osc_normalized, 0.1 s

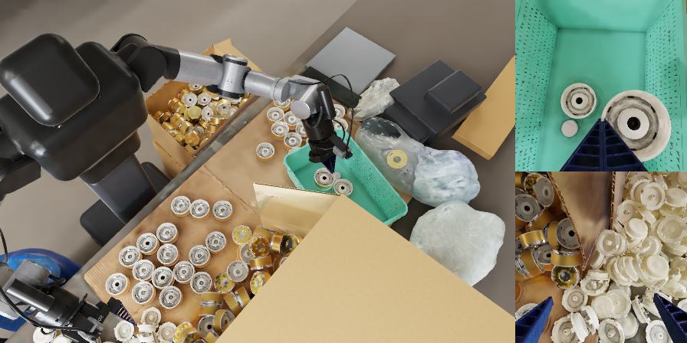R 434 -330 213, 77 19 -61, 25 -97 1, 103. L 537 463 161, 58 -11 -81, -21 -98 -2, 2. Camera 732 -133 1288, -30 34 -89, 75 66 0

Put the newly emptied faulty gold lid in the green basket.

[0.000, 0.000, 0.000, 0.000, 0.000, 0.000, -1.00, -0.007, 0.021, -0.035, -0.010, 0.013, 0.012, 1.00]
